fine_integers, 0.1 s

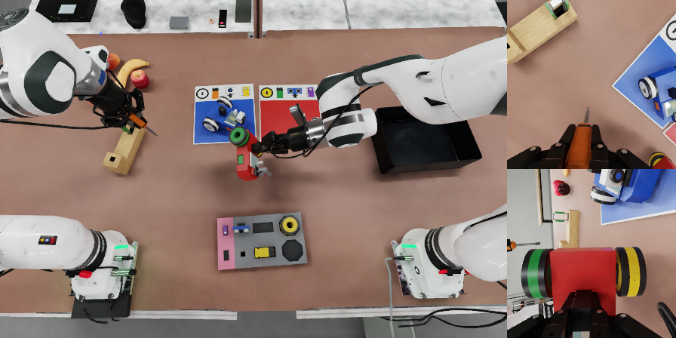R 311 17 165, -2 91 -42, 1 -42 -91, 19. L 350 366 275, 3 -19 -98, 67 -72 16, 21. Camera -56 18 936, 36 1 -93, 0 -100 -2
31138,1717,16529,-20078,-207,103,1936,35004,36562,27518,27531,10716,-591,2067

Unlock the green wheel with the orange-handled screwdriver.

31151,1725,16537,-20084,-185,96,0,36344,26798,29470,27770,6367,-1073,30
